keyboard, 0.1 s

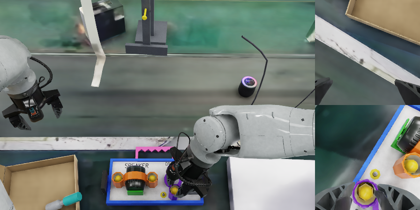R 60 775 269, -37 91 -21, -50 0 86, 30. L -329 710 446, 0 100 0, -86 0 -50, 76. Camera 855, 1 81 58, 100 -1 0

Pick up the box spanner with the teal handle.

R> w1 z6
